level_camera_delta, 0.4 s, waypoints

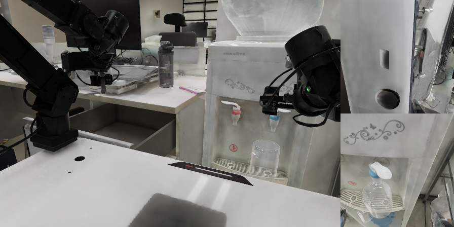R 282 158 479, 29 48 83, 95 -1 -32, 87. L -214 117 708, -30 53 80, -15 -85 51, 42. Camera 230, 0 33 94, 100 0 0

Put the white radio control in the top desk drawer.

R500500500500500500500 L508643513494500497458
